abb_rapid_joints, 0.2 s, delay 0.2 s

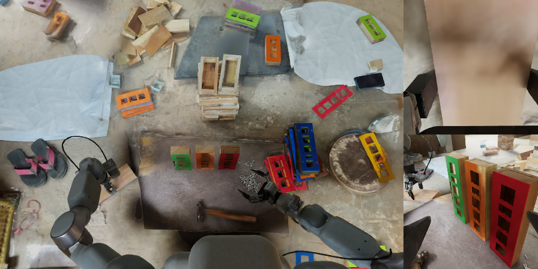R joints -60 23 -25 103 42 24 -11, 375 -114 257, 56 78 -26, 81 -58 0, 100. L joints 29 -44 29 -41 -1 22 50, 414 514 -23, 0 1 -100, -79 -61 0, 81. Camera 72 49 1513, 37 1 -93, -1 -100 -1
T_ROB_R: MoveAbsJ [-60.0,23.2,-25.3,103.3,42.0,24.3,-11.2], vmax, fine, tool0;
T_ROB_R: g_MoveTo 100.2;
T_ROB_L: MoveAbsJ [28.9,-43.9,29.1,-40.6,-1.3,21.8,50.2], vmax, fine, tool0;
T_ROB_L: g_MoveTo 81.0;

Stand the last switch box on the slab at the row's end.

T_ROB_R: MoveAbsJ [-58.7,22.1,-25.1,102.9,43.6,23.6,-14.7], vmax, fine, tool0;
T_ROB_R: g_MoveTo 101.4;
T_ROB_L: MoveAbsJ [31.5,-33.1,27.6,-60.1,-4.1,31.5,52.5], vmax, fine, tool0;
T_ROB_L: g_MoveTo 40.2;
